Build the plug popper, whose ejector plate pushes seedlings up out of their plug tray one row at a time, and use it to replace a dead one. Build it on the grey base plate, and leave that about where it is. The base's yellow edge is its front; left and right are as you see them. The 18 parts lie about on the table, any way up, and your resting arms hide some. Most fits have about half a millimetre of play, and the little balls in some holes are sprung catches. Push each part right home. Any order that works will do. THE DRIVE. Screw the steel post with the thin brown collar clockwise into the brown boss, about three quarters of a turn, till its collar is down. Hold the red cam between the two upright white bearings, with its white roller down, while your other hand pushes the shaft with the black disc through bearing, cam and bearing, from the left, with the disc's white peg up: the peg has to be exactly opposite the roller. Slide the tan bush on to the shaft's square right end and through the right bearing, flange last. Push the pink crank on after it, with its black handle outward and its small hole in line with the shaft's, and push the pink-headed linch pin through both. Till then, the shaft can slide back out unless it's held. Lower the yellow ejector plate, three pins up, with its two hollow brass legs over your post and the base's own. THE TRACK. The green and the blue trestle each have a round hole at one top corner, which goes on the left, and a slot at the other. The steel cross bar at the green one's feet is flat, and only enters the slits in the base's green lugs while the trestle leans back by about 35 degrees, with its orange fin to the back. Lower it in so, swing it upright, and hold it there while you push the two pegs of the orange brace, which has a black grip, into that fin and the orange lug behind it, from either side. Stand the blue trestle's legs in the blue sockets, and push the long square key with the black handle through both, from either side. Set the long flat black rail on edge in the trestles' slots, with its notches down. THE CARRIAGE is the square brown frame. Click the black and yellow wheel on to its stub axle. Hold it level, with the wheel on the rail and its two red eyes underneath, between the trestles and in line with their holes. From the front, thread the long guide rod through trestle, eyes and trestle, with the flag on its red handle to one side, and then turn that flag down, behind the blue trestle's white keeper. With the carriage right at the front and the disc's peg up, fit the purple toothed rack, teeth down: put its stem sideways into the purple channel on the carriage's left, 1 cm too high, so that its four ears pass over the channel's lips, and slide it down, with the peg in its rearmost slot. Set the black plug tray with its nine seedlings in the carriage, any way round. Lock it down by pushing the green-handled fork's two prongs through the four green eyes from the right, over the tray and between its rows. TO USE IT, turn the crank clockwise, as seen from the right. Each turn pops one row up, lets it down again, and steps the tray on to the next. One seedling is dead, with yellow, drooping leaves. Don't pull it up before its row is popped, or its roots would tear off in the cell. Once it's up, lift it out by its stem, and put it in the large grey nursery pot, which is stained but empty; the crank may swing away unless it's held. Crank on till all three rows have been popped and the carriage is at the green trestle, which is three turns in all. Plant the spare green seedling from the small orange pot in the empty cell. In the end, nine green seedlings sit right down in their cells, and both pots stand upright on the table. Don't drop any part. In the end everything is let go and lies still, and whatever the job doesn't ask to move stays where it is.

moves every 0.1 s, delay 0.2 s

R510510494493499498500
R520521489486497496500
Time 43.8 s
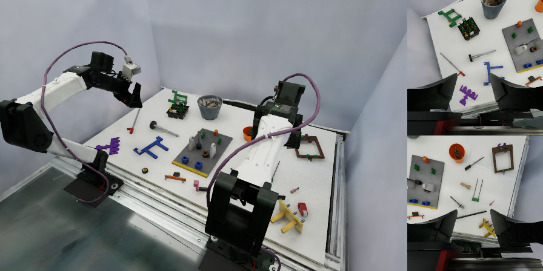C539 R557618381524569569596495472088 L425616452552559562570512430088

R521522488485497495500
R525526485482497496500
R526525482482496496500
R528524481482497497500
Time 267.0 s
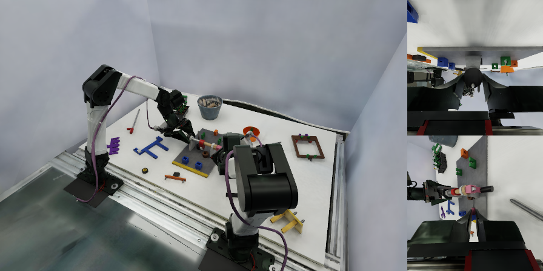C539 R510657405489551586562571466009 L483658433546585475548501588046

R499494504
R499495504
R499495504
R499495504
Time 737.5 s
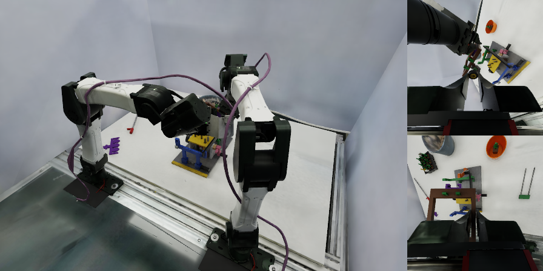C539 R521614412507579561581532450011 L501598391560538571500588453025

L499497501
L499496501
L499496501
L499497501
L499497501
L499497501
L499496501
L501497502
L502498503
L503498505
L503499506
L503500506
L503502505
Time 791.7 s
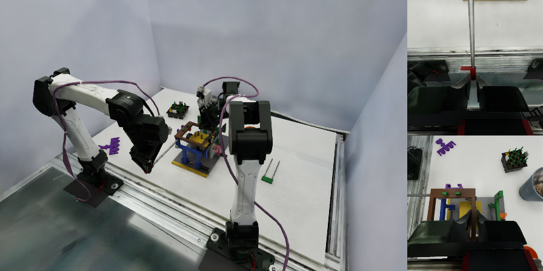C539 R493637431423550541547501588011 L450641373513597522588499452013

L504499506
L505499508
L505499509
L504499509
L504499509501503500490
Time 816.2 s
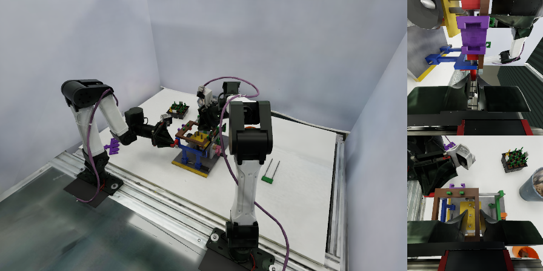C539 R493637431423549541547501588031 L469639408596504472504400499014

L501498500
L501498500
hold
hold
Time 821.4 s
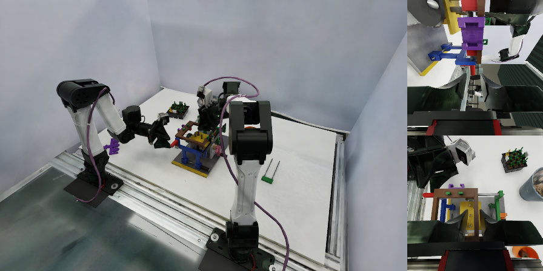C539 R493637431423549541547501588031 L465639409595504470503400498039

L491500503
L492501503500499500500
L493501501499499500500
L495501499
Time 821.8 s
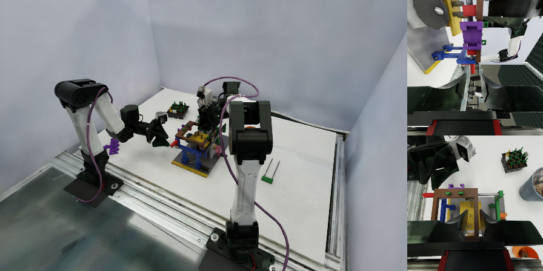C539 R493637431423549541547501588031 L463638412596504472503400498039

L496501497
L497501497
L497501497
L497501497
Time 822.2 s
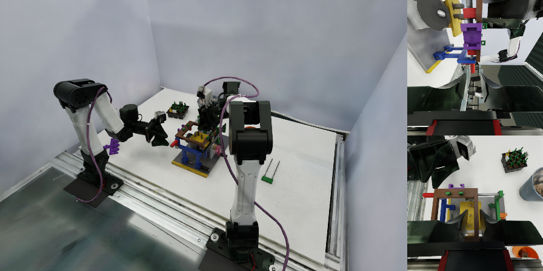C539 R493637431423549541547501588031 L462638412596504473503400498039

L497501497
L497501497
L497501497
L498500498
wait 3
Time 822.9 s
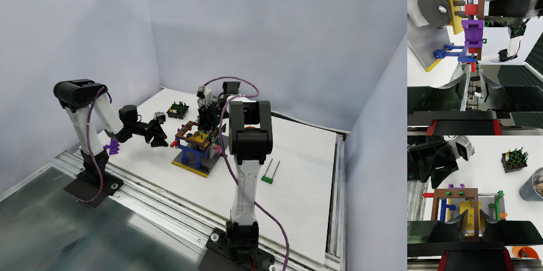C539 R493637431423549541547501588031 L462639412596504473503400498039

R501500503
R502500506
R502500505
R502500505
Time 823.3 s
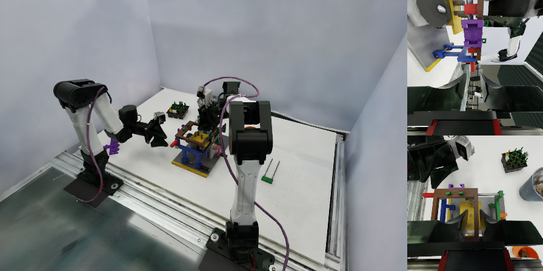C539 R493637431423549541547501588031 L462639412596503473503400498039

R502500505
R502499505
R502499505
R502499505
R502499505
R502499505
R502499504
R502500501
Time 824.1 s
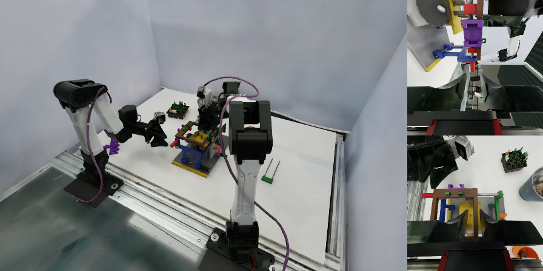C539 R493637431423549541547501588031 L462639412596503473503400498039

hold
hold
R499500499500499500469
R499500499500499500469
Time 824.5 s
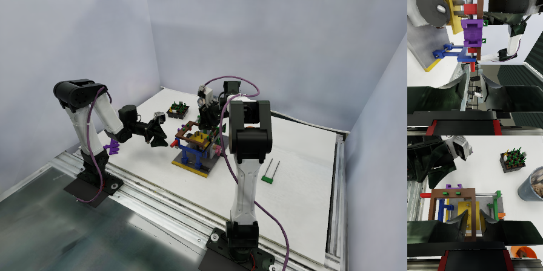C539 R494637432423549541548501588031 L462639412596503473503400498039

R499500500500499500480
R499500500500500500489
R499500500500500500489
R499500499499500500489
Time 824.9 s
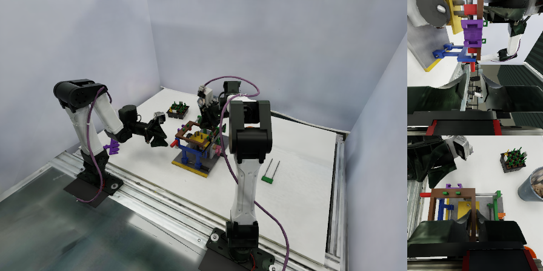C539 R494637432423549541547501588011 L462639412596503473503400498039

hold
hold
hold
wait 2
R497499497
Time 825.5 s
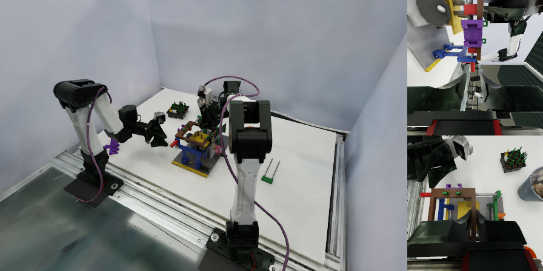C539 R494637432423549541547501588011 L462639412596503473503400498039

R494498494501500500490
R494498492
R494498491
R494498489
R494498487
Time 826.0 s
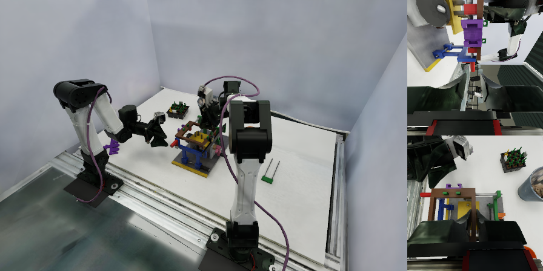C539 R494637432423549541547501588011 L462639412596503473503400498039

R493498486
R493499485
R495499489
R497499493
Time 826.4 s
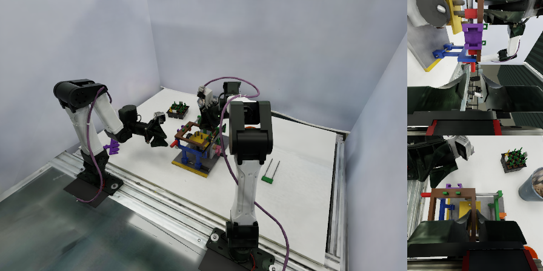C539 R494637431423549541547501588011 L462639412596503473503400498039

R498499495
R498499495
R498499495
R498499495
R498499495
R498499495
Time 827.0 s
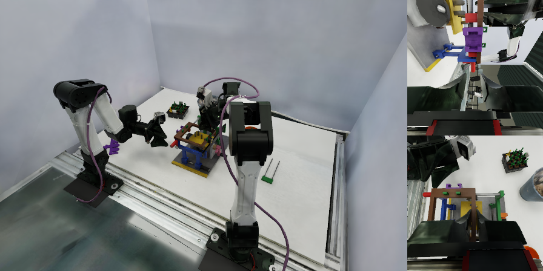C539 R493637430423549541547501588011 L462639412596503473503400498039

R499499497
hold
hold
hold
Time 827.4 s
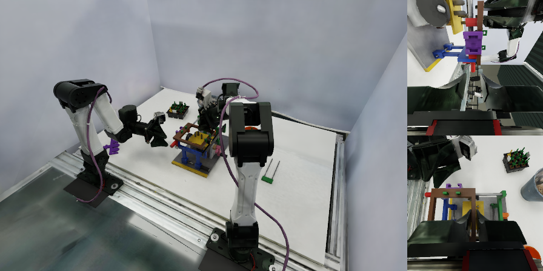C539 R492637428423549541547501588011 L462639412596503473503400498039

R501499500499500500520
R500499500500500500520
R500499500500500500519
hold
hold
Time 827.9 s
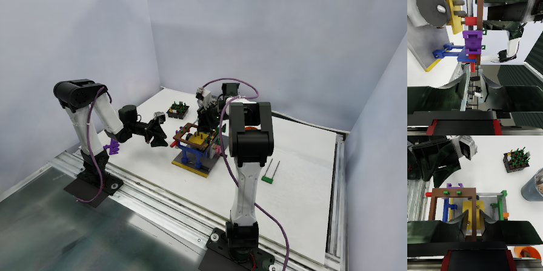C539 R492637428423549541547501588029 L462639412596503473503400498039

hold
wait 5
R504491497 L501500504492496503533
R508482494499499500500 L501501508485492507533
R514475494499501499500 L501501513479488510523
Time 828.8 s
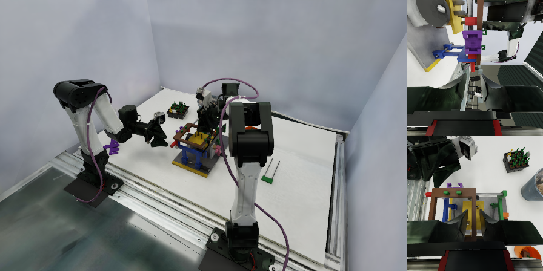C539 R492637428423549541547501588030 L462639412596503473503400499043

R518469497501502499500 L501500518477484511500
R528465497503507497500 L501498523478482510500
R536465496504512494500 L501500527478482510500
R534470496504512493500 L501501525481484509500
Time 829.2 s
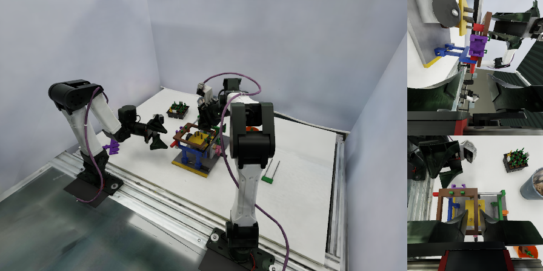C539 R494631426424550541548502588030 L462639414598507481510402514072

R536472493505514493500 L499502528482484509500
R538476489504516493500 L498500531484483509500
R537483488502516494500 L498498531487484508500
R539487484502517494500 L497499533488483508500
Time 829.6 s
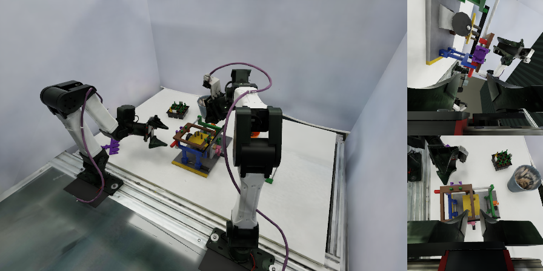C539 R503621424431551551557494582030 L461640420599514493515407533072

R540491483502518494500 L495501534487482508500
R537497485501517495500 L494502532488484508500
R539495484503519495500 L491502534488482509500
R540494483504520494500 L488502536489482509500
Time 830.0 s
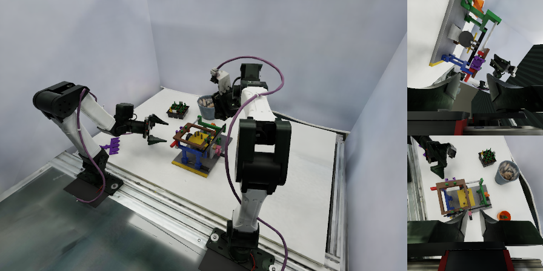C539 R513613418443551564568486572030 L459641428597522506517413547072

R535498486503517495500 L490501531491484508500
R537496486505519495500 L486504532491483509500
R538497484505520495500 L483505531490483510500
R534502487503518496500 L485503527493485508500
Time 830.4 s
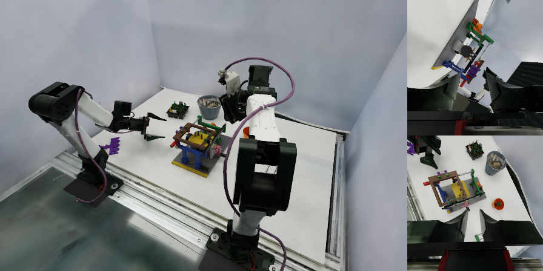C539 R522609411456551574578479560030 L455643437593531518516420558072

R536499485505519495500 L482502528493485509500
R537499483506520495500 L479504526492485510500
R533504487504517496500 L482502523494487509500
R534502483505519496500 L477502523494486510500
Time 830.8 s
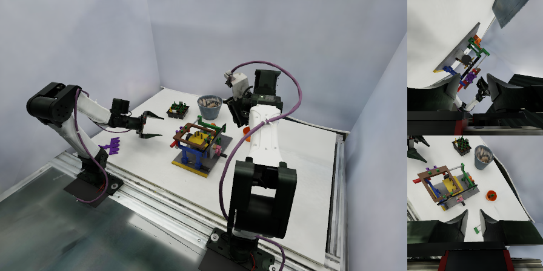C539 R529608403471549582585473546030 L450646444587541528513427567072

R535500482506521496500 L474503521493486512500
R530504486504518497500 L478502519494488510500
R529501482505517497500 L473502518493487511500
R528500481506516496500 L470504515492486512500
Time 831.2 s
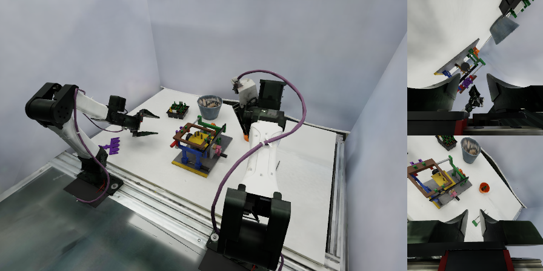C539 R537608395487545588590468530030 L443648450578552535510434575072

R523506486503513498500 L460505515490484515500
R516507492501509499500 L456504514489483516500
R510505503499505500500 L454505508487484517500
R509507506498504500500 L452506502486484517500
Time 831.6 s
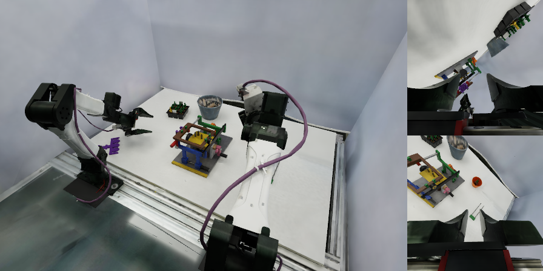C539 R542607387499540592592464517030 L433650455566563541505442582072

R509508507498503501500 L451506495484486518500
R508508507498503501500 L450505491484486518500
R508508507498502501500 L464502491488491514500
R508508507498503501500 L465502486487492513500
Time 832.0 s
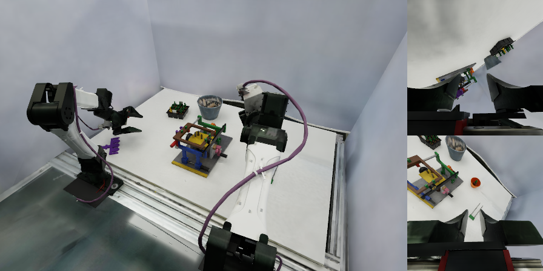C539 R542606387501539592592463515030 L419652457549577541498454589072

R508508507498503500500 L463501482486492513500
R509507506498503500500 L467498486489493512500
R508507506498502500500 L464498483487493513500
R508507506 L464499478485494513500
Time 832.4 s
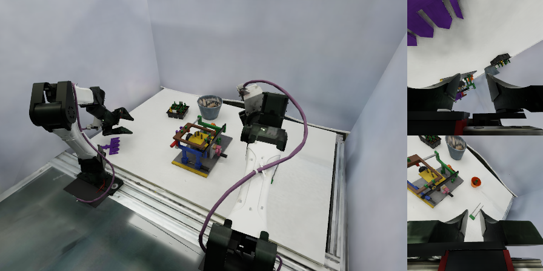C539 R542607387500540592592464515030 L408653454536586535493465593072

R508507507 L467498480486494511500
R508507506498503500500 L464498477485495512500
R509507506498503500500 L464499473483495512500
R509507506498503500500 L466499475484496511500
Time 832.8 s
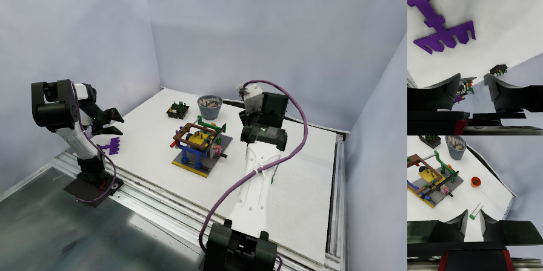C539 R542607387500540592592464515030 L398653450525593528489474596072

R508507507 L462499475484496512500
R508507507 L460498474484496512500
R508507507 L462498476485496512500
R508507507 L458500479486495512500
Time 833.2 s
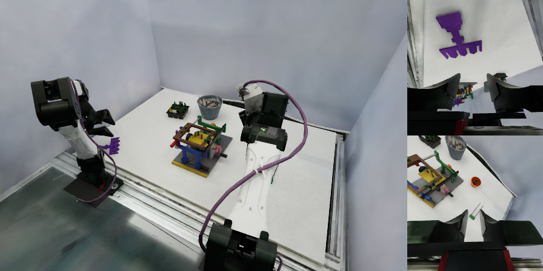C539 R542607387500540592592464515030 L388653445515597519485484597072

R507507507 L458503481487495512500
R507505506 L458504485489495511500
R506503505 L464509487490496509500
R506503505 L472512490492498507500
